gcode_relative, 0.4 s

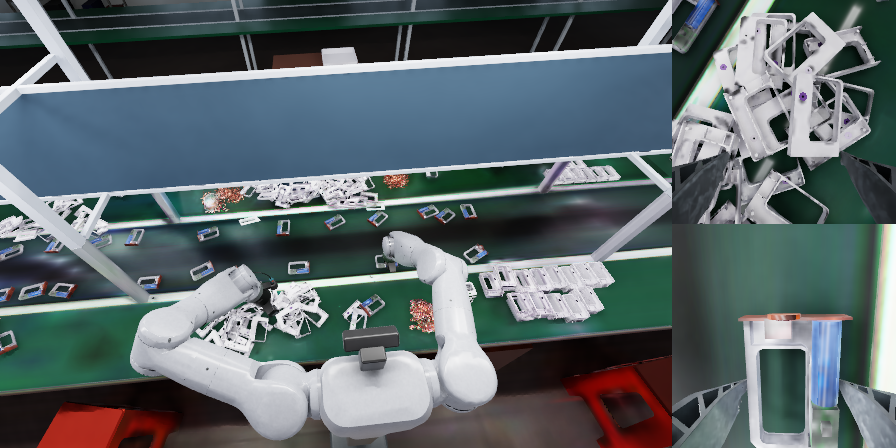R 587 -197 30, 29 -1 -96, -96 0 -29, 63. L 376 301 134, 13 -23 -96, -87 -50 0, 82. Camera -124 74 1224, 62 -4 -78, -9 -100 -2

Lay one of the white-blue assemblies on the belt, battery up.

T1 G91 G1 X0.1 Y-1.5 Z-2.5 A-0.1 B0.0 C-0.2 S74.8
T2 G91 G1 X0.0 Y0.0 Z0.0 A0.0 B0.0 C0.0 S82.6
